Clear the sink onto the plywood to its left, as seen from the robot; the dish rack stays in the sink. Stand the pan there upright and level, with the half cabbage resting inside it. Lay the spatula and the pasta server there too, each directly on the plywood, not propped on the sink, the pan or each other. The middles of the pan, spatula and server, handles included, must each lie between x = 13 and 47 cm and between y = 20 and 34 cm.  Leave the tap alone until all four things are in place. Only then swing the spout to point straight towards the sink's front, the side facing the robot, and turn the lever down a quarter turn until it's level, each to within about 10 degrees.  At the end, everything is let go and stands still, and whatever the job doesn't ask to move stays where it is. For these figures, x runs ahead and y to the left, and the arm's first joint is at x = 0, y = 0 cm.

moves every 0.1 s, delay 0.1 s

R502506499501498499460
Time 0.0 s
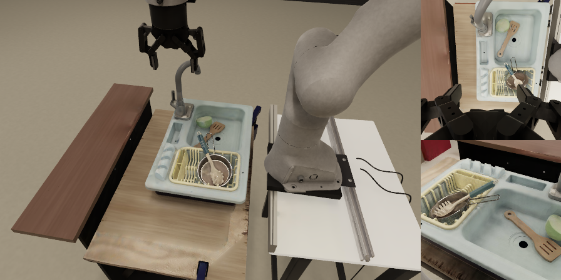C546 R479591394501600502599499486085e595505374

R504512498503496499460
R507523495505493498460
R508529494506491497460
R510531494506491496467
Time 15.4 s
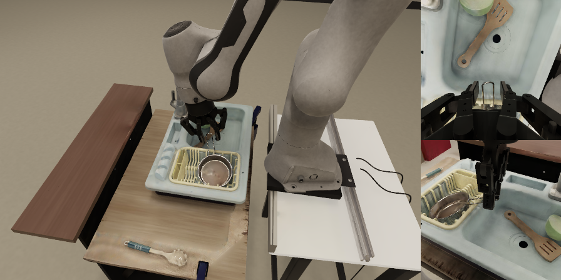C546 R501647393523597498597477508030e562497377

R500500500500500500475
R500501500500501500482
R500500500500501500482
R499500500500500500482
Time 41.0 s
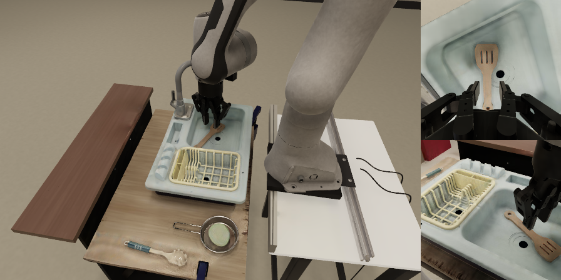C546 R502653416503599488582490444032e554498386

R499505500
R498510500500500502500
R497515500
R497514500501499502500
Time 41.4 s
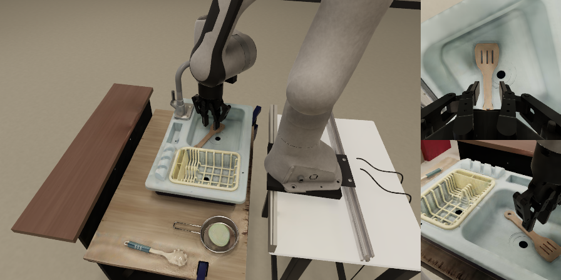C546 R502655416502599488583491444032e552498387

R497511500
R498508500
R499505500
R498505501501500501500
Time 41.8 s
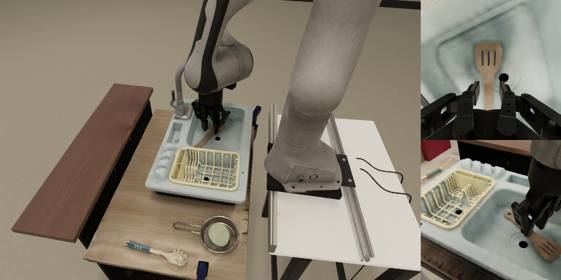C546 R501660416501599489583493445032e543499390

R499506500
R500507499
R499505499
R498504500
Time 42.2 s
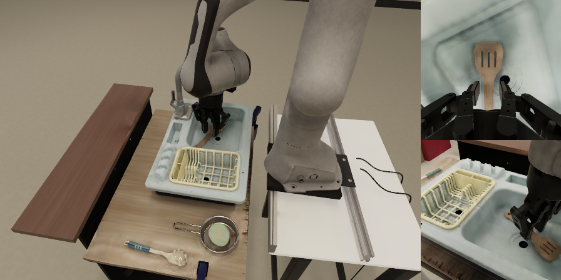C546 R501662416500599490583494445032e540500390

R499503500
hold
R499499500500500501468
R499499500500500501468
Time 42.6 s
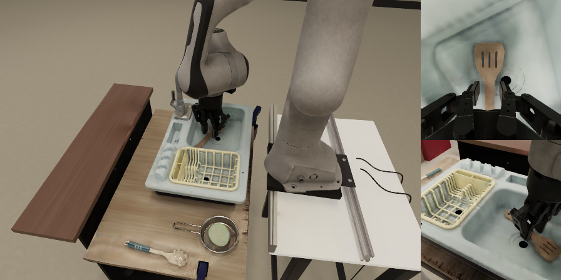C546 R501663416500599490583494445032e537501390

R499499500500500501471
R500500500500500500480
R500500500500500500480
R500500500500500500480
R500495500
R500490500500500499490
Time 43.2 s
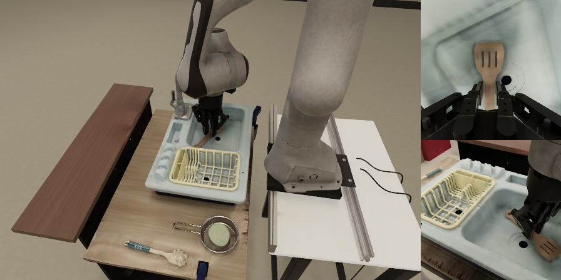C546 R501663416500599490583495445020e539501390

R502476499499500498490
R503466499498500497490
R504460500498501497490
R503462499
